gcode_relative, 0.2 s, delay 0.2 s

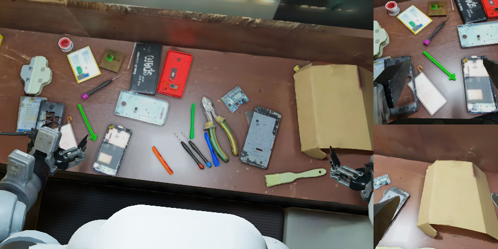R 297 -338 200, 78 20 -59, 25 -97 1, 101. L 273 279 144, 68 -19 -71, -26 -96 0, 82. Camera 96 -2 1265, 19 2 -98, 10 -100 0

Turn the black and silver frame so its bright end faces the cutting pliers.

T2 G91 G1 X-10.2 Y-14.2 Z-19.9 A0.5 B3.3 C0.4 S80.0
